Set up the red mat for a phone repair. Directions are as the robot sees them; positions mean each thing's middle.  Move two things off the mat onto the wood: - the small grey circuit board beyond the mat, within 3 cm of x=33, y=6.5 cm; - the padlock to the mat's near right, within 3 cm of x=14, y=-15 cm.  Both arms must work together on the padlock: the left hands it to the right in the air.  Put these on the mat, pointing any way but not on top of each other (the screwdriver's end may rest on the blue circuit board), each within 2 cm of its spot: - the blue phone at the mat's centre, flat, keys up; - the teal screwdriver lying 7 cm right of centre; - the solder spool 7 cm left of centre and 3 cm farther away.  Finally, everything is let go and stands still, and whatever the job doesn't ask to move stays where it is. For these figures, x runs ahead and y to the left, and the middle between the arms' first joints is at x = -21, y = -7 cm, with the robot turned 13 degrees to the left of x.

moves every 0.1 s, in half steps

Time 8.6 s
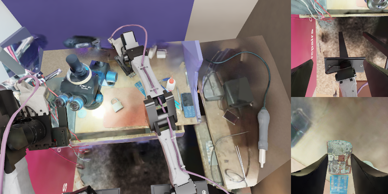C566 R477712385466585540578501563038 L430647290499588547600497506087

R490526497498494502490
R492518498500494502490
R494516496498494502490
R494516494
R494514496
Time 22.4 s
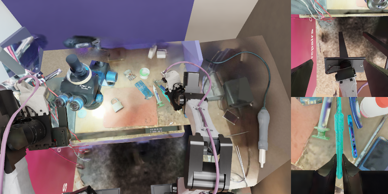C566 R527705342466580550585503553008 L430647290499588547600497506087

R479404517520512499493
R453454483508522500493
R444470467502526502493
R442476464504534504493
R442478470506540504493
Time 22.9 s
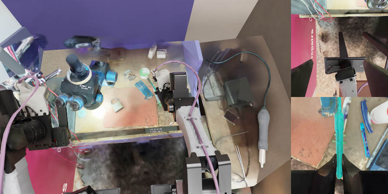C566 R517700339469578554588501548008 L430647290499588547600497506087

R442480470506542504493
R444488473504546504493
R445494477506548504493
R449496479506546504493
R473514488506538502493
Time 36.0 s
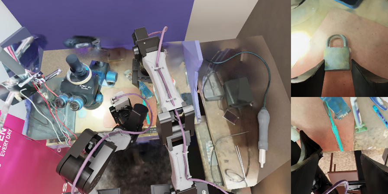C566 R500685349501599516600500494072 L464717339453538579587506549043

L548420503512510497490
L568404502522522493490
L556414501520520495490
L551434491516528501490
L549456483512536507490
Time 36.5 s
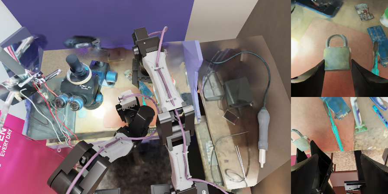C566 R500685349501599516600500494072 L475705339466531589593498537043

L559456478511544509490
L565452478511548511490
L567452480511548511490
L563460482509548513490
L545470487505536510490
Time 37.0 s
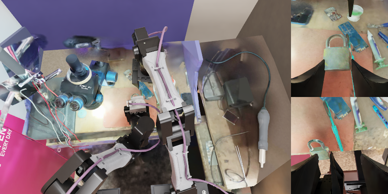C566 R500685349501599516600500494072 L488699336492524597600499509043

R491500487 L533478490504526508490
R483498479 L524480493504518504490
R480498469500498498500 L522480493506516500490
R478490469 L518478495506512500490
R477478475506498500500 L516480495506510500490
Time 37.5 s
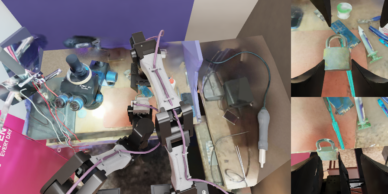C566 R498688346502599512600499494072 L491699335501525597600503499043

R481474479508500502500 L512480495506508498490
R483478481508500502500 L508480496504506498490
R481484481 L506482496504504498490
R479486481504500502500 L506480498
R483484483 L504480498
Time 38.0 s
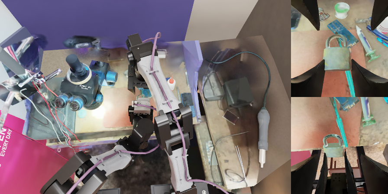C566 R496688344501599512600500494072 L492699335502524597600503497043

R489484487 L504480498
R493484488 L504480498
R493484488 L504480498
R493484488 L504480498
R493482490 L504482498
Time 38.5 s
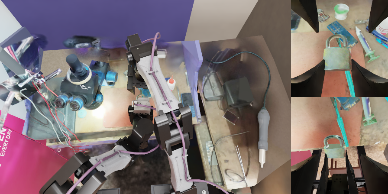C566 R495688344501599512600500493072 L492698335503523597600502496043

R493482490 L504486498
R493482490506500500500 L502494498
R493482490506500500500
R493482490506498500500
R493482490506498500500
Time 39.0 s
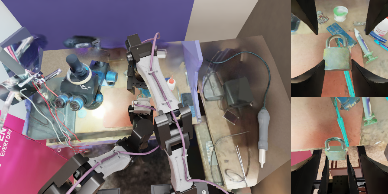C566 R495688344501599512600500493072 L492697335504523597600502496043

R495482490506498500500
R495482490506498500500
R495482490506498500500
R495482490506498500500
R495482490506498500500
R494482494
R498490498
hold
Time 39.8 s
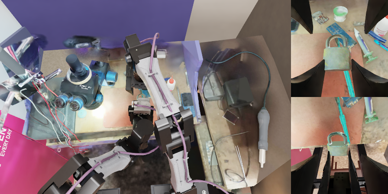C566 R494685342500599514600501494072 L492697335504522597600502496043

hold
hold
hold
hold
hold
hold
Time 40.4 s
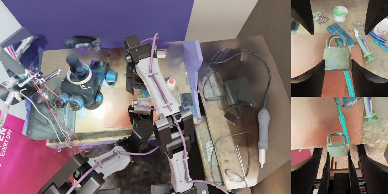C566 R494686342501599514600500494072 L493697335504522597600502496043

hold
R497518490
R495538478500498498500
R494548474
R495546480
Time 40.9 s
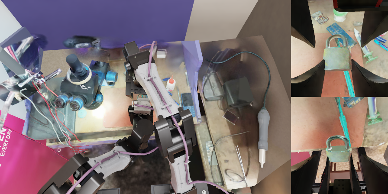C566 R493692340501599515600500495072 L493697335504522597600502496042

R499532490498498500500
R502524494
R502520500
R502518500498498500500
R502518500
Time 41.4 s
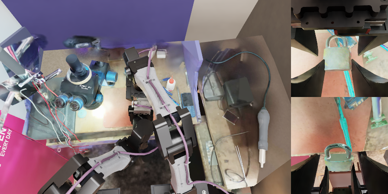C566 R493698339501599515600499495072 L493697335504522597600502496042

R502520500
R502520500
R502514498494498498460
R502510500496498500460
R502510500496498500460
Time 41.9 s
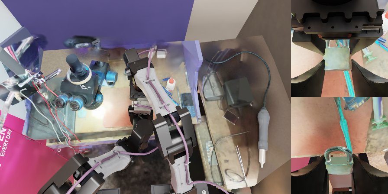C566 R493699339501599515600499495042 L493697335504522597600502496042

R502510500496498498460
R502510500496498498460
R502510500496498500460
R500504500
R500498500500498500490
R500496502
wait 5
R500496502
hold
R498496502
R498496504
R498498504
R498498504
R498498504
hold
R498498502
R498498504
hold
R498498502
R498498504
hold
hold
R498498502
R498498502
hold
hold
hold
L500500500500500500524
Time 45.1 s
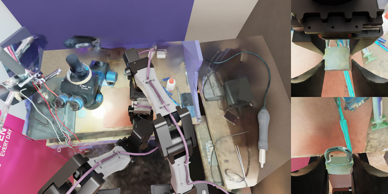C566 R493699339501599515600499495042 L493697335504522597600502496043

L500500500500500500524
L498502500500500500521
L498502500
L498502500
hold
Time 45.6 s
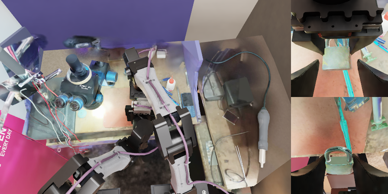C566 R493698339501599515600499497042 L493696335504522598600501496065

hold
L492496471498498500500
L487486443498496500500
L489486451
L466482462494492498500
L440490462484490499500
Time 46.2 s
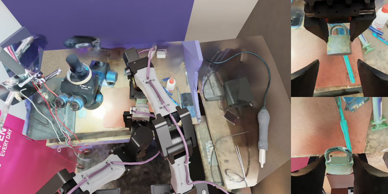C566 R493698339501599515600499497042 L490694326504526596600504495065

L429480456480492495500
L453478475491494489500
R514494497500494502490 L459474481491496487500
R526488494498488504490 L451478479482498493500
R539482490498482506490 L443458479483496491500
